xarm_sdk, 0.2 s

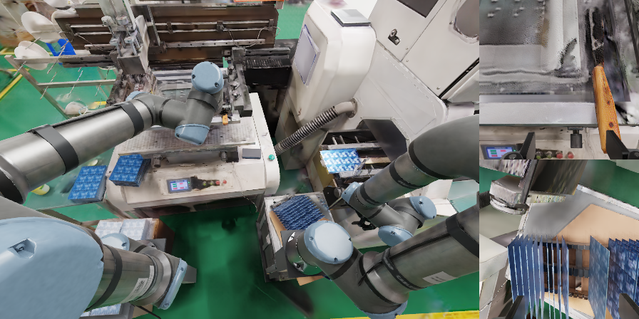R 154 -567 135, 25 25 -94, -85 -41 -33, 88. L 480 26 461, 50 5 -87, 8 -100 -1, 69. Camera -92 -32 998, 55 -6 -83, -7 -100 2
right.set_servo_cartesian([153.6, -566.8, 134.7, -160.6, 6.1, -61.9])
right.set_gripper_position(850)
left.set_servo_cartesian([479.9, 25.7, 461.2, -179.4, -29.9, 4.2])
left.set_gripper_position(673)

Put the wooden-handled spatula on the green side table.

right.set_servo_cartesian([153.6, -566.7, 134.8, -160.6, 6.1, -61.9])
right.set_gripper_position(847)
left.set_servo_cartesian([486.8, -21.8, 461.1, -180.2, -31.8, 4.7])
left.set_gripper_position(675)
